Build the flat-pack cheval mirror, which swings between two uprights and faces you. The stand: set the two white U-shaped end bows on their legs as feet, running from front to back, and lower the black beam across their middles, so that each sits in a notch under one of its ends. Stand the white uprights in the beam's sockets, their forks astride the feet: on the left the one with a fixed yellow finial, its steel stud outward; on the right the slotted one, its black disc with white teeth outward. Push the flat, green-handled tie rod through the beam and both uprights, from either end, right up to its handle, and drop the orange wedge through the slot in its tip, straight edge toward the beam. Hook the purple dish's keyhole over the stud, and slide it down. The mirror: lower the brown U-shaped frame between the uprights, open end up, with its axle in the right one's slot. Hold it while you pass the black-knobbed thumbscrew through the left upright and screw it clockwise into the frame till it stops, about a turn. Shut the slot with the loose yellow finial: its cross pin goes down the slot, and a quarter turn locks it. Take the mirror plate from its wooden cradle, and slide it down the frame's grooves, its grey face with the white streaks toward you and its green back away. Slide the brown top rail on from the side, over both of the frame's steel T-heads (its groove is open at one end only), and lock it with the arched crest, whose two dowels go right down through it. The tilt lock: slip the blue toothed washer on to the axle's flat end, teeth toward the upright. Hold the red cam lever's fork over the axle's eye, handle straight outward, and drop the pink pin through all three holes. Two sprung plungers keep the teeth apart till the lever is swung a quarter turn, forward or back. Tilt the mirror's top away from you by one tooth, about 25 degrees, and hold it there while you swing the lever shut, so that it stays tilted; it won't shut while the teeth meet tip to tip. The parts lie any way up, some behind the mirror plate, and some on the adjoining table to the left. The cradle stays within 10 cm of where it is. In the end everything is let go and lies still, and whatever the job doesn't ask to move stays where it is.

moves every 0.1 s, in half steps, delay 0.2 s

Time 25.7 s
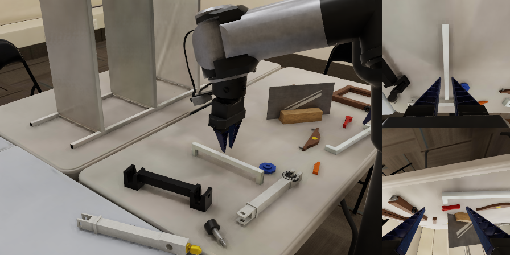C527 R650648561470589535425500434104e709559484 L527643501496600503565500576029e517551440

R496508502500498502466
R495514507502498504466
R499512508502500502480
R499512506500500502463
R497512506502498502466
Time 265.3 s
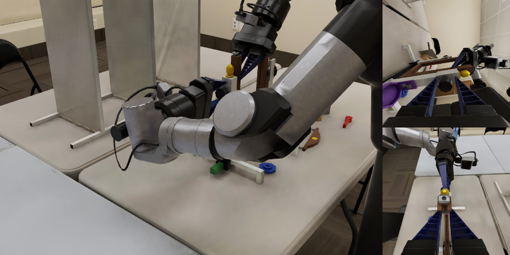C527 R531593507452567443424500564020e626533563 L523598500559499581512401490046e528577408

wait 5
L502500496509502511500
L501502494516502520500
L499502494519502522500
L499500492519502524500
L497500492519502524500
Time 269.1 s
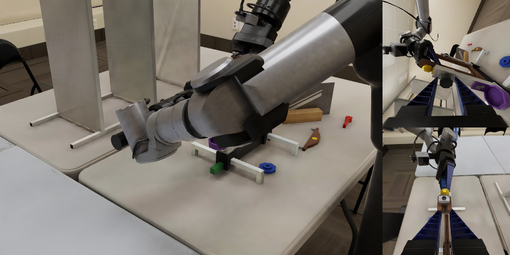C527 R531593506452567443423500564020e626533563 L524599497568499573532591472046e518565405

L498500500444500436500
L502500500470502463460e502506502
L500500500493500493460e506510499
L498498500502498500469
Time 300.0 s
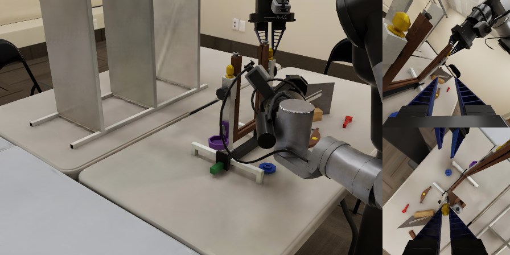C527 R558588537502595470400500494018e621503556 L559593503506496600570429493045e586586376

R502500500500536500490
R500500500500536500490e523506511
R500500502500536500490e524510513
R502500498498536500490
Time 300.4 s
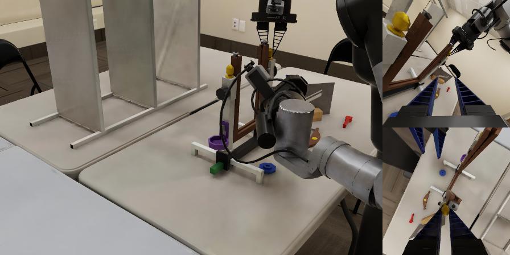C527 R557588537494595471402500522018e625501557 L559593503506496600570429493045e586586376

R500500500500536500490
R502502500500536500490
R502502502500538500490
R502500502500538500490e517506508
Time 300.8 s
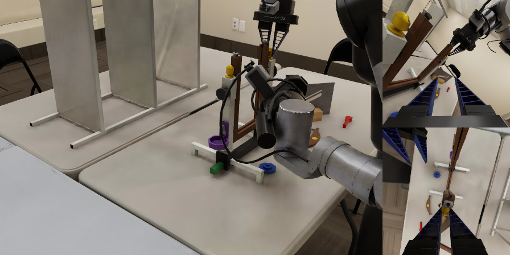C527 R557588537487595473411501546018e628502558 L559593503506496600570429493045e586586376

R502500502500536500490e517510508
R502502498500534500490
R500500500500536500490
R502500500500536500490
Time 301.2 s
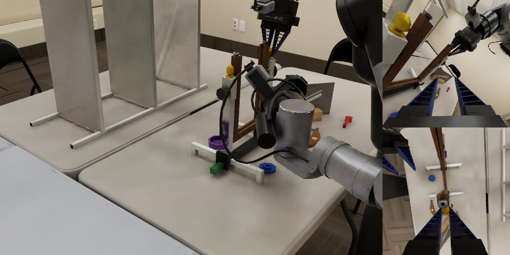C527 R557588538478595478430500572018e632501559 L559593503506496600570429493045e586586376

R502502502500536500490e509504505
R502502502500536498490e507508505
R504502500500536498490
R504500500500536500490
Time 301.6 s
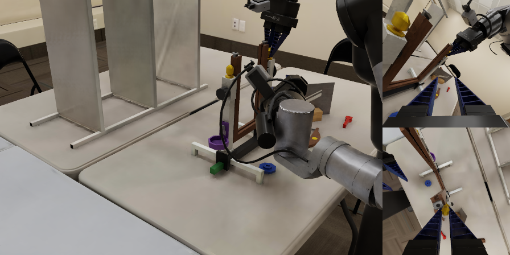C527 R557588538473595485454500589018e634500559 L559593503506496600570429493045e586586376

R502500500500536500490
R502502502500536500490e498506502
R502502500500536500490e496510502
R504500498500520498490
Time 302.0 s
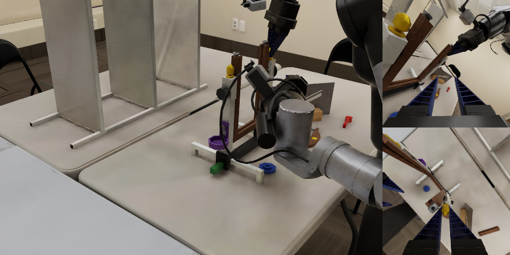C527 R557588538470595493481501598018e634499559 L559593503506496600570429493045e586586376

hold
hold
hold
hold
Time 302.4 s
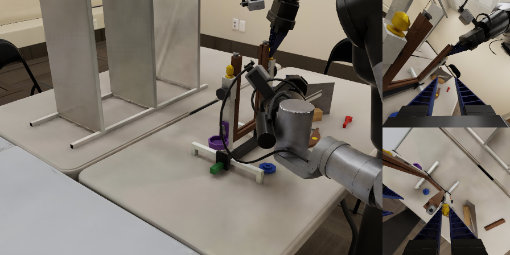C527 R557588538470595497493501600018e633500559 L559593503506496600570429493045e586586376

hold
hold
R500502502500500500514
R500502500500500500507
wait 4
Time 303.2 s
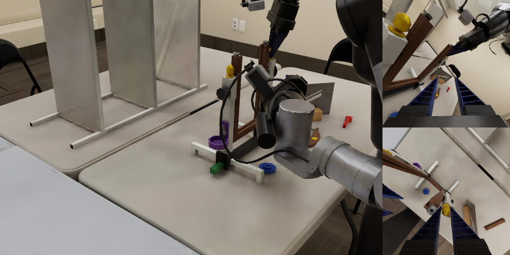C527 R557588538470595497493501600024e634500559 L559593503506496600570429493045e586586376

hold
R504480502
R512460503
R512450503
R512452501
R508472499e515504504
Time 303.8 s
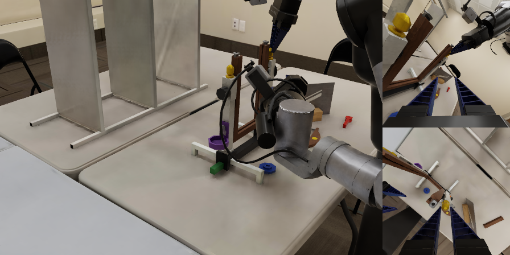C527 R559583538470595497493501600024e636499559 L559593503506496600570429493045e586586376

R502490500e507512507
hold
hold
hold
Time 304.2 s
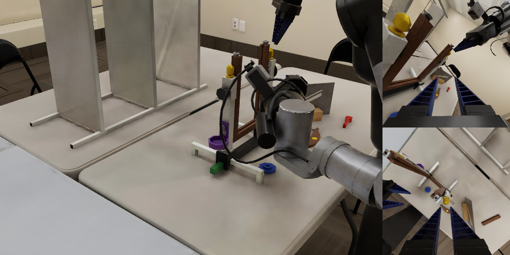C527 R560579538470595497493501600024e638498559 L559593503506496600570429493045e586586376

hold
R500474502
R500450502
R496436500
R496438500
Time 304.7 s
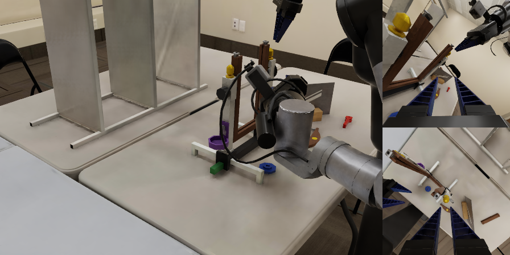C527 R561576538471596497493501600024e638498559 L559593503506496600570429493045e586586376

R496462500
R496488502e500506504
Re500510504
hold
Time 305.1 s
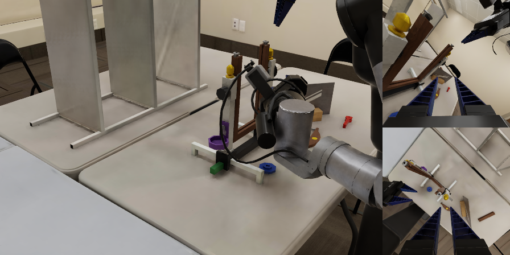C527 R560566538470595497493500600024e639495558 L559593503506496600570429493045e586586376

hold
hold
R501506506e502504502
R501526528500498498500e505518509
R507554556500498496500e508534517
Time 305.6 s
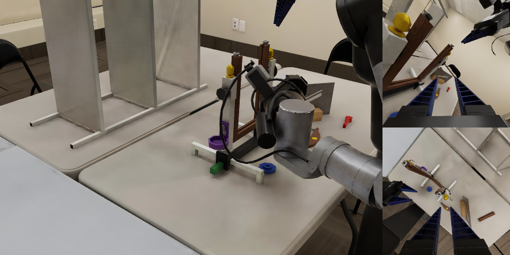C527 R560566539470595497493501600024e639497559 L559593503506496600570429493045e586586376

R518584581497498494500e515548522
R536608597499498490500e523560525
R559628608500498486500e527566525
R581636605502496484500e535566520
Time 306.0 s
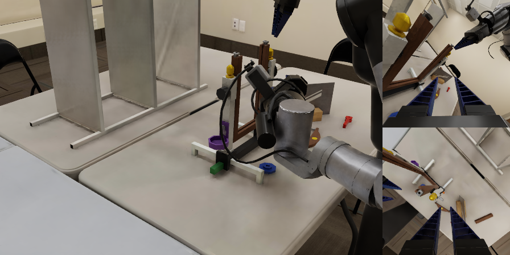C527 R561576549472596496490501599024e641502561 L559593503506496600570429493045e586586376

R602636601504496481500e538562516
R613626585502496480500e539554509
R611608568502496482500e535546506
R592582550502496486500e529534503
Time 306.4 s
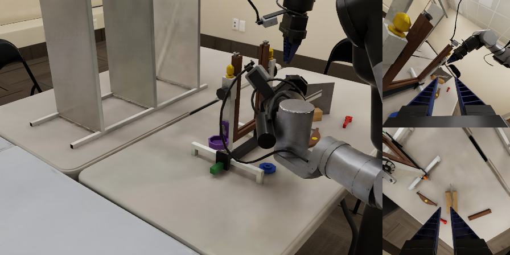C527 R580607573486599498485500599024e648516566 L559593503506496600570429493045e586586376

R558548527501498490500e516520500
R521518510e506508499
R502504502
hold
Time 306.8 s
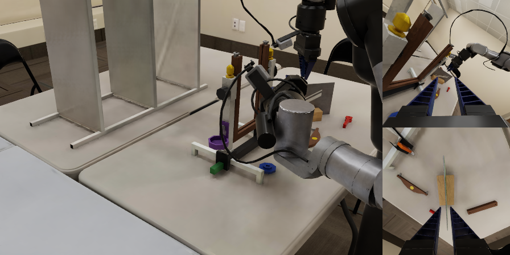C527 R596621582495600499482500598024e653523566 L559593503506496600570429493045e586586376

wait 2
R500510498
R500520498
R498522498
R498520500
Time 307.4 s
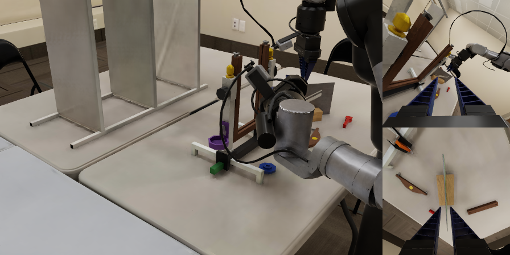C527 R596622582495600499482500598024e653523566 L559593503506496600570429493045e586586376

R498512500
R500512500
R498514500
R500516500
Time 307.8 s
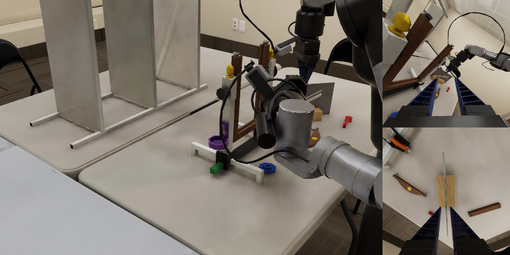C527 R596626582495600499482500598024e652525567 L559593503506496600570429493045e586586376

R500514500
R500512500
R500508500
R500508500
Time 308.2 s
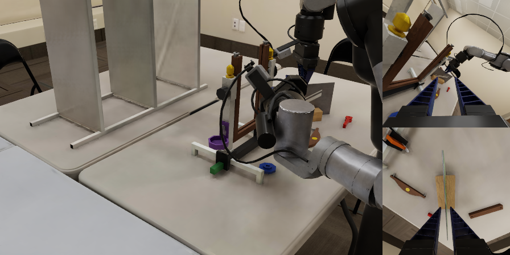C527 R596629582495600499482500598024e651527567 L559593503506496600570429493045e586586376

R498508500
R498510498
R498508500
R500508500
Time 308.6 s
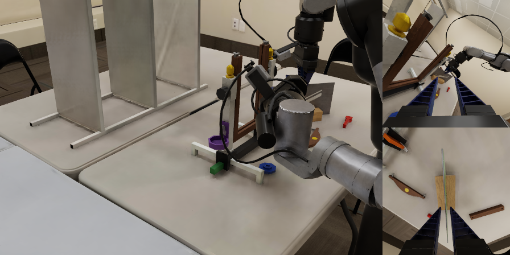C527 R596630582495600499482500598024e651528567 L559593503506496600570429493045e586586376

R500508500
R500508500
R500508500
R498508500
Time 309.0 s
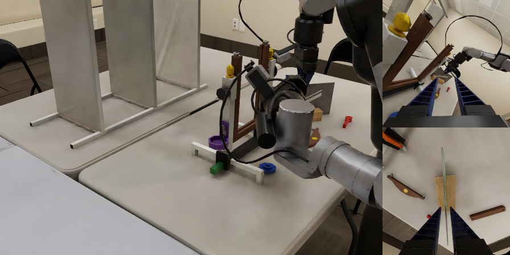C527 R596631582495600499482500598024e650528567 L559593503506496600570429493045e586586376

R498510498
R500508500
R500508500
R500504500500500500476
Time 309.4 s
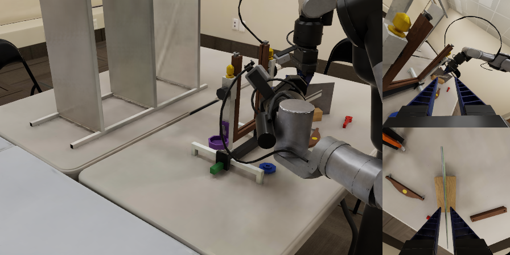C527 R596633582495600499482500598024e650529567 L559593503506496600570429493045e586586376

R500502500500500500476
R500502500500500500490
hold
hold
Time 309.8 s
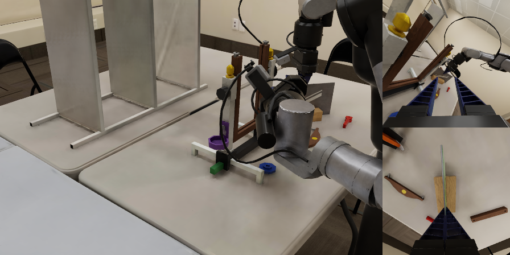C527 R596634582495600499482500598002e650529567 L559593503506496600570429493045e586586376

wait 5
R500476498
R500452498
R496436500
R494436501
R496462500
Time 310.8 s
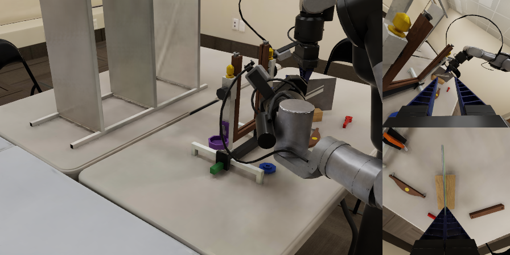C527 R596628582496600499483500598002e651527567 L559593503506496600570429493045e586586376

R496486498
R500498496
hold
hold
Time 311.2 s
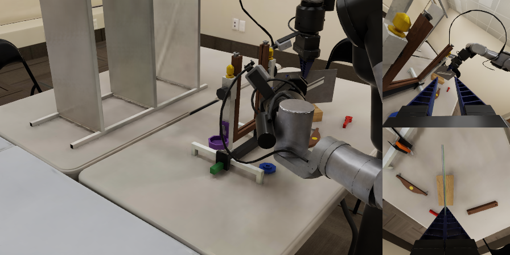C527 R596622582496600499482500598002e652524566 L559593503506496600570429493045e586586376

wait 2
R487494493496498504498e502500500
R456482471487490514498e500504500
R415462442479482527498e496508500
R380438418472476539498e494512501
R357408400468468550498e492516501
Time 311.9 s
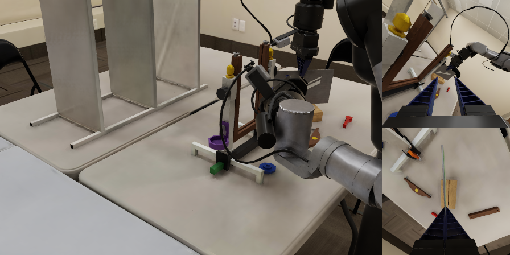C527 R590619577489599492477505597002e652524566 L559593503506496600570429493045e586586376

R351376395465466561498e492518501
R355344398466466568499e494520501
R375322410470468572498e496520500
R398308423474472573498e498520500
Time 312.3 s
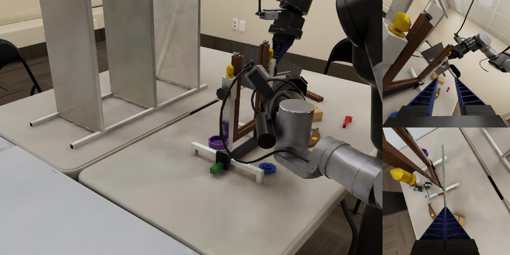C527 R561597555459583462450514585002e651527567 L559593503506496600570429493045e586586376

R425310444478478569498e500520500
R451328463483484560498e500518500
R472366481487490548498e502514500
R487418493491494529498e502508500
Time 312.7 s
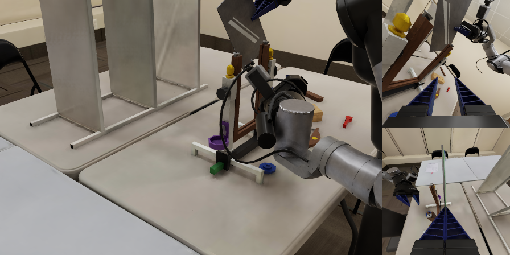C527 R543563541437550441431499572002e650531567 L559593503506496600570429493045e586586376

R494470501497498510498e500504500
R498494500
hold
hold
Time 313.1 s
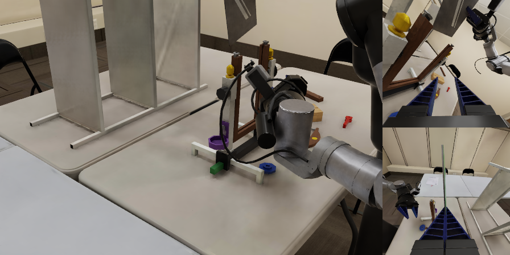C527 R539544538431531435429487569002e651533566 L559593503506496600570429493045e586586376

hold
R503500488494498503498e504512500
R513506460479492509498e510536497
R525508437463486514498e519562490
R533504438456486517498e524574485
R531494454458492517498e528568481
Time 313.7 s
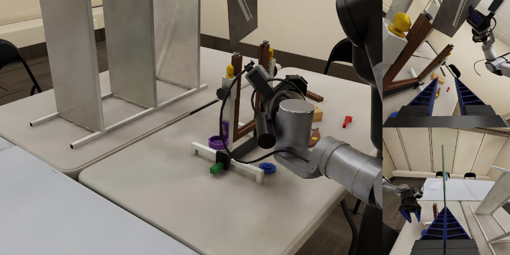C527 R541544535432525431427489568002e652536566 L559593503506496600570429493045e586586376

R521494477471498511498e522546485
R509496491487500506498e509520493
hold
hold
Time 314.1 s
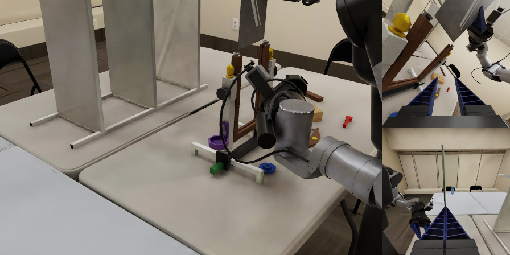C527 R547544525436497423423499564002e657549563 L559593503506496600570429493045e586586376

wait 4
R500504502
R500506502
R500508502
R502510502500502498498
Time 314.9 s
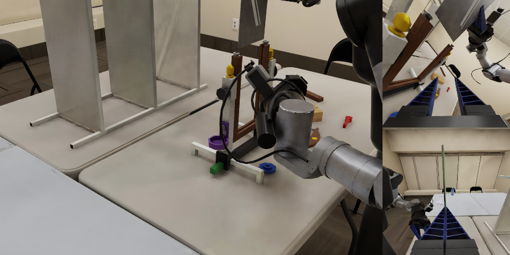C527 R547544524436495424423499564002e657549563 L559593503506496600570429493045e586586376

R502510504
R500508504
R500506504
R500510504
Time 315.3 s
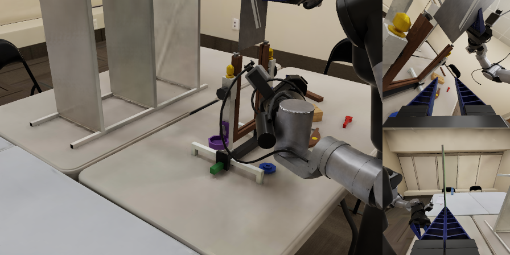C527 R547545525435495424424500565002e657550562 L559593503506496600570429493045e586586376

R500510502500502498498
R500510502
R502506502
hold
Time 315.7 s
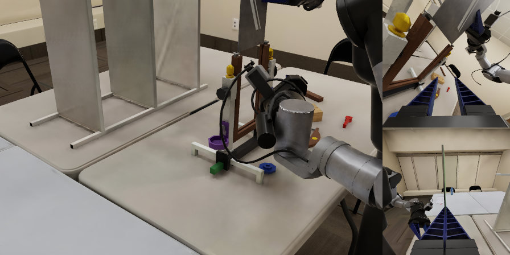C527 R547547525435495425425500566002e658550562 L559593503506496600570429493045e586586376

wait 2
R500500500
hold
R500502500
R500506500
R500508500
R500508500
R500508500
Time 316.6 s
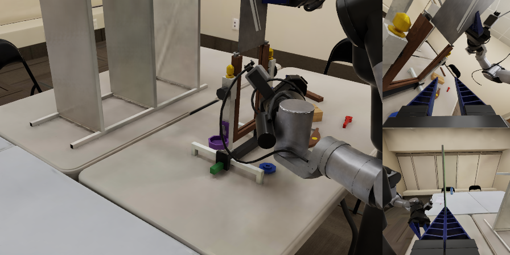C527 R547547525434495425425500566002e658550562 L559593503506496600570429493045e586586376

R500510500
R500510500
R500510502
R500510502
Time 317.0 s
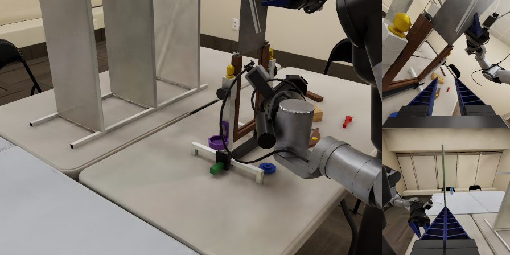C527 R547549525434495425425500566002e658551562 L559593503506496600570429493045e586586376

R500510500
R500512500
R500510500
R500510502
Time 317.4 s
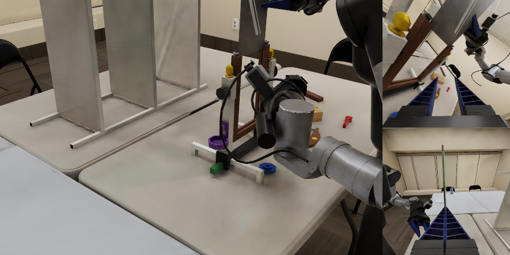C527 R547550525434495425425500566002e658552561 L559593503506496600570429493045e586586376

R498508502
R498508502
R500508500
R500506500
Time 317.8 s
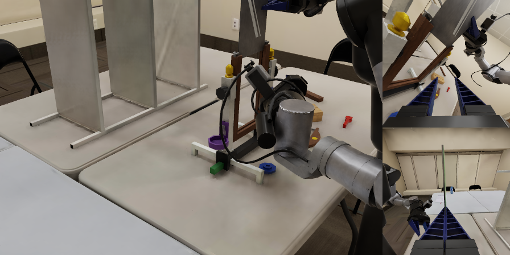C527 R547552525434495425425500566002e658553561 L559593503506496600570429493045e586586376

R500504500
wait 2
R500510500
R500518500
R500518502500502500498
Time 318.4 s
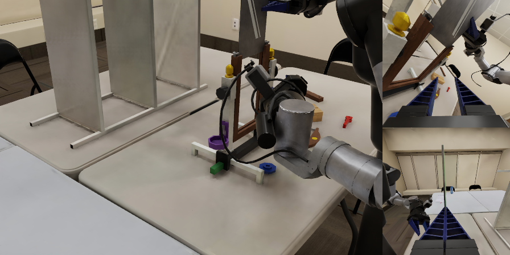C527 R547552525434495425425500566002e658553561 L559593503506496600570429493045e586586376

R500516502
R498518500
R498516500
R500518502
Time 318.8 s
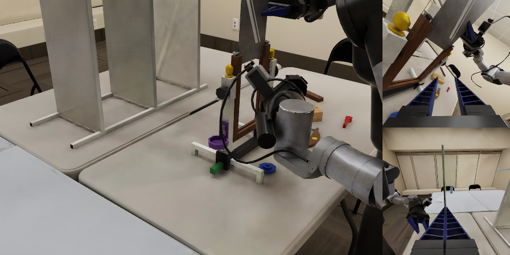C527 R547556525434495425425500566002e658555560 L559593503506496600570429493045e586586376

R500518502
R500518502
R500516502
R500516502
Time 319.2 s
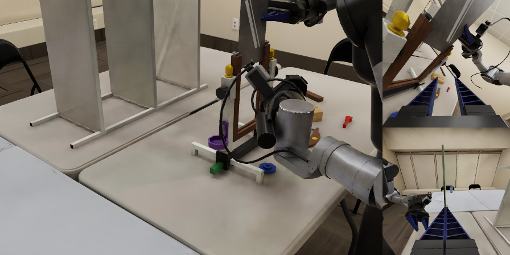C527 R547559525434495425425500566002e658556560 L559593503506496600570429493045e586586376

R498516500502502500498
R498512500
R500510500
R500512502
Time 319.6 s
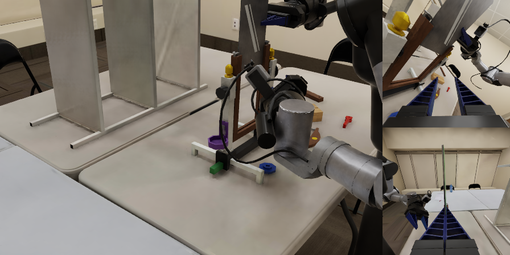C527 R547562525434496425425499567002e658557559 L559593503506496600570429493045e586586376

R498512502
R498512502
R500510502
R500510502
